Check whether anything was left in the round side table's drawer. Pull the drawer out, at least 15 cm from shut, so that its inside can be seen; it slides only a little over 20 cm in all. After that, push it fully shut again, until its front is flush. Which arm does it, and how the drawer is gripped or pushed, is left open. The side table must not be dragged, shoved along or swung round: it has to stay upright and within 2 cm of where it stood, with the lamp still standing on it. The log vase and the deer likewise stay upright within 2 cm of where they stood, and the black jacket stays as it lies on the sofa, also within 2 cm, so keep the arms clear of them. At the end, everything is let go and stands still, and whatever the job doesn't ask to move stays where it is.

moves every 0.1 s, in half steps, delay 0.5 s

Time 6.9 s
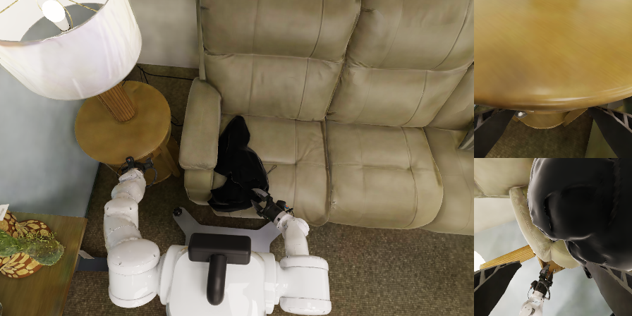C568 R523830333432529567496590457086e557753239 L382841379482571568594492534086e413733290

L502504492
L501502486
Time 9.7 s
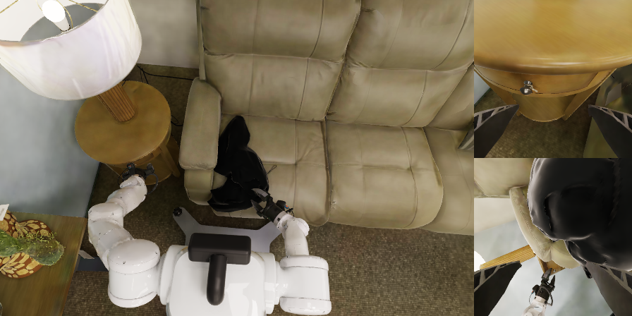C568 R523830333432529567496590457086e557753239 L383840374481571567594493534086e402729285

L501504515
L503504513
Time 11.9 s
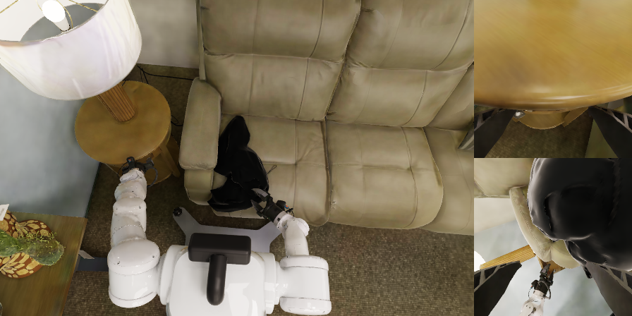C568 R523830333432529567496590457086e557753239 L382842379482571568594492534086e417734290

L504504499
L503504496
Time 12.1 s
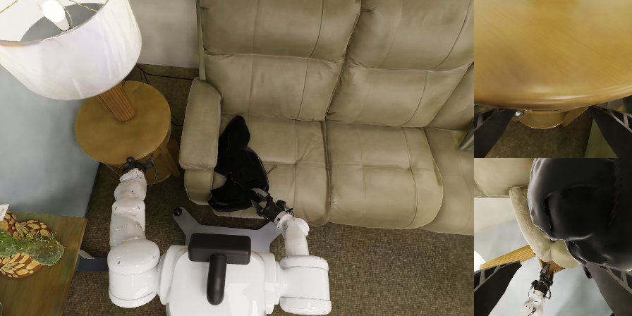C568 R523830333432529567496590457086e557753239 L382842379482571568594492534086e416734290

L507506495
L504506493
L500508490
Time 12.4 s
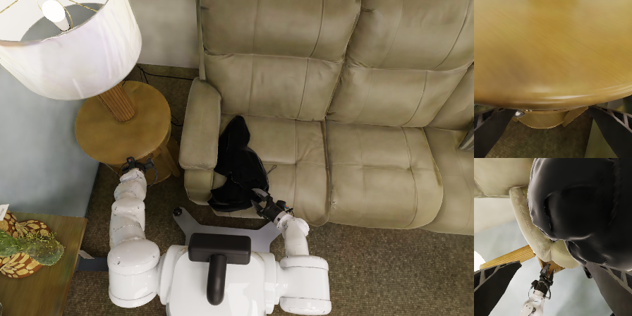C568 R523830333432529567496590457086e557753239 L382841379481571568594492534086e417734290

L500508490
L501508486
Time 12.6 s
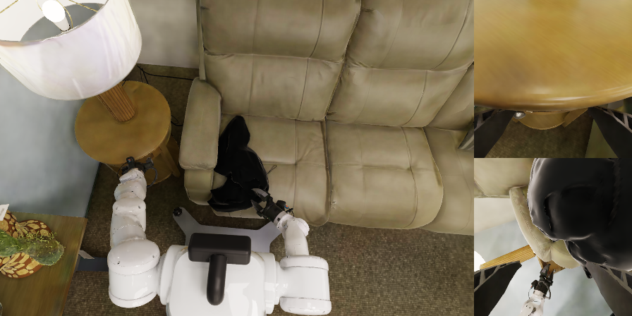C568 R523830333432529567496590457086e557753239 L382842380482571568594492534086e417734290

L503508484
L504508482
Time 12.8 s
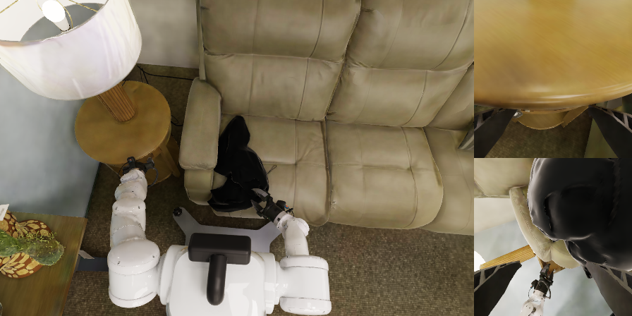C568 R523830333432529567496590457086e557753239 L383842380482571568594492534086e417734290

L504508480
L503508484
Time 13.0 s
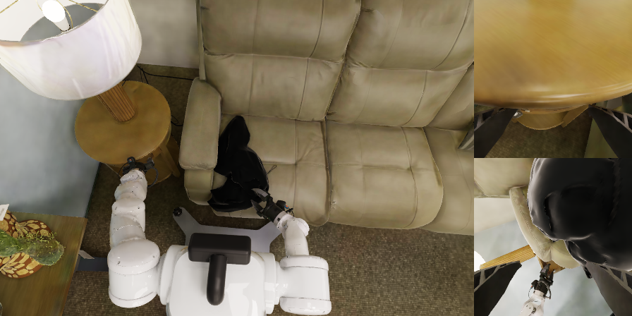C568 R523830333432529567496590457086e557753239 L383842379481570569594492534086e416734290

L500508488
L500508490
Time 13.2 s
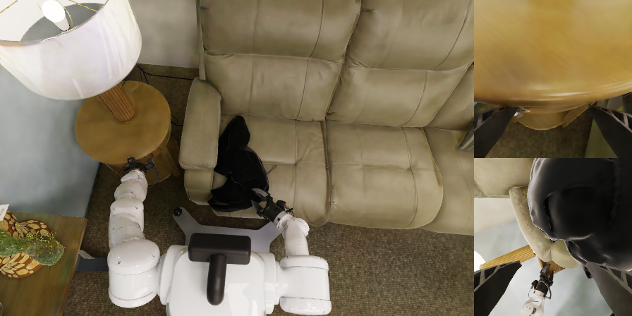C568 R523830333432529567496590457086e557753239 L383842379481570569594492534086e414734289

L502508490
L502508490
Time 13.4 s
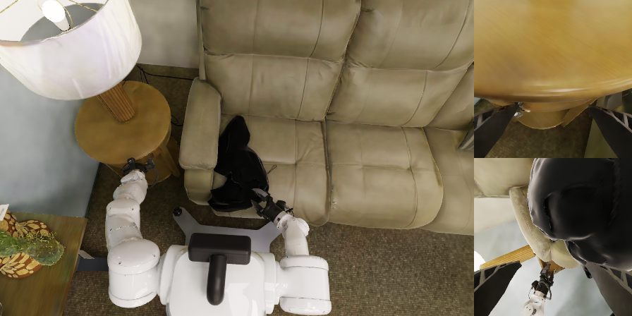C568 R523830333432529567496590457086e557753239 L383842378481570569594492534086e411733288

L502508490
L502508492
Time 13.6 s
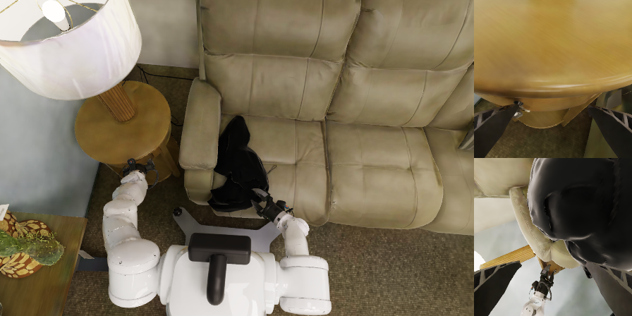C568 R523830333432529567496590457086e557753239 L383842378481570569594492534086e411732288

L502508492
L500508492
L502508490
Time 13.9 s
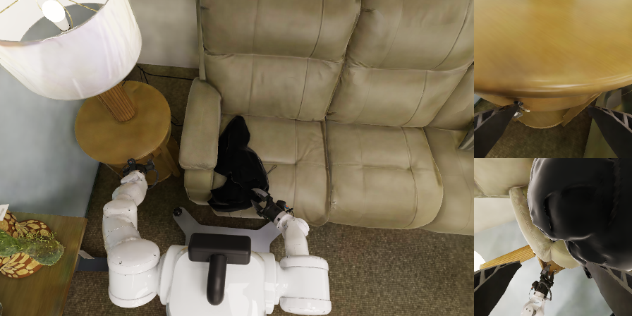C568 R523830333432529567496590457086e557753239 L383842378482570569594492534086e410732288

L502508490
L502508490
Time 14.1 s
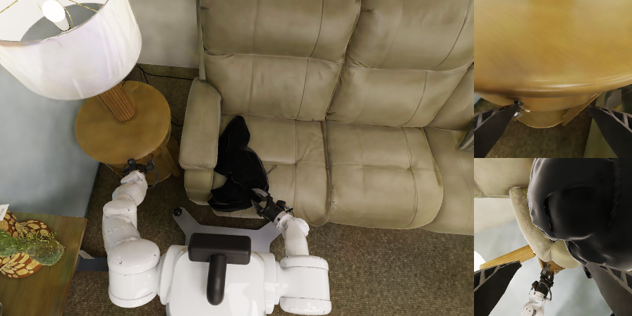C568 R523830333432529567496590457086e557753239 L383842378482570569594492534086e411732288

L502508492
L502508492
